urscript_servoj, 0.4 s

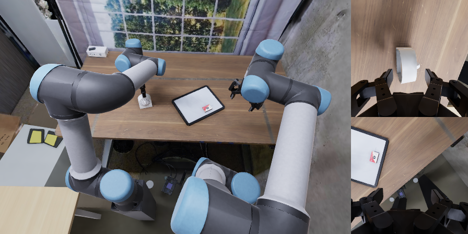R joints -205 -118 116 -90 -90 18, 332 -255 325, 3 -2 -100, -69 -73 -1, 85. L joints -193 -67 97 -106 -98 62, 551 223 110, -27 -8 -96, -92 -26 28, 57. Camera -150 33 981, 52 0 -85, 2 -100 2
servoj([-3.5799, -2.0533, 2.0178, -1.5708, -1.5712, 0.3221]) # right
rq_move(0) # right
servoj([-3.3747, -1.1694, 1.6904, -1.8418, -1.7042, 1.0814]) # left
rq_move(84) # left

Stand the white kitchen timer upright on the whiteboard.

servoj([-3.3786, -1.1653, 1.7238, -1.8799, -1.7051, 1.0776]) # left
rq_move(108) # left
